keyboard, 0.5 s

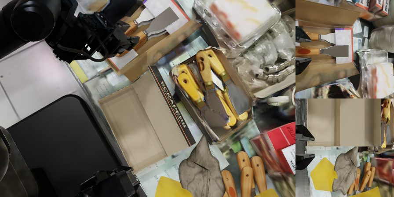R -44 856 -45, 57 77 29, 45 0 -89, 26. L -47 840 300, 44 84 33, 61 0 -79, 32. Camera 951, 0 99 17, 100 0 0

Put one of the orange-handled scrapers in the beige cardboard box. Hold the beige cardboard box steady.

R> d13 f14 w10 e1 x1 L> d16 f8 w10 k2 e1 j3 x1
